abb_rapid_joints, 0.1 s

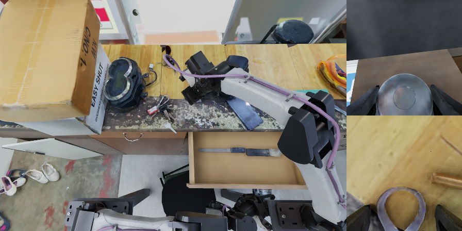R joints 38 147 123 -46 1 -1, 453 14 197, 29 21 -94, 63 -78 2, 64. L joints -94 174 97 68 -29 89, 42 -279 94, 42 -90 -13, 0 15 -99, 49. Camera 110 90 797, 37 1 -93, 1 -100 -1
T_ROB_R: MoveAbsJ [38.2,147.1,123.4,-45.8,0.9,-1.2], vmax, fine, tool0;
T_ROB_R: g_MoveTo 63.8;
T_ROB_L: MoveAbsJ [-93.7,173.7,96.7,68.1,-28.6,89.1], vmax, fine, tool0;
T_ROB_L: g_MoveTo 49.5;

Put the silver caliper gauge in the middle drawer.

T_ROB_R: MoveAbsJ [38.3,148.1,123.2,-45.7,1.6,-0.8], vmax, fine, tool0;
T_ROB_R: g_MoveTo 60.4;
T_ROB_L: MoveAbsJ [-93.8,173.1,96.5,67.1,-28.6,89.4], vmax, fine, tool0;
T_ROB_L: g_MoveTo 30.0;
